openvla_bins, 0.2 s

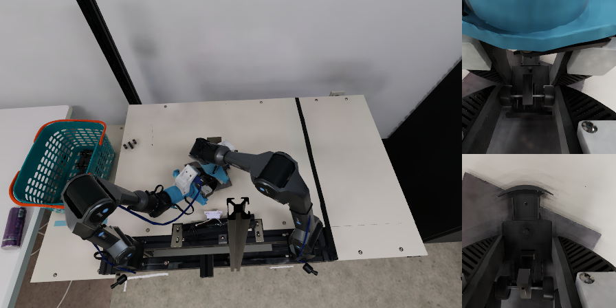R -56 73 995, 12 33 94, 68 66 -32, 49. L -85 88 968, 62 -28 73, 70 61 -36, 50. Camera 1061, -1 -50 -86

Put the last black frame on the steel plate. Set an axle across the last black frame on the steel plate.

128 128 128 128 128 128 102 129 130 133 128 130 127 106
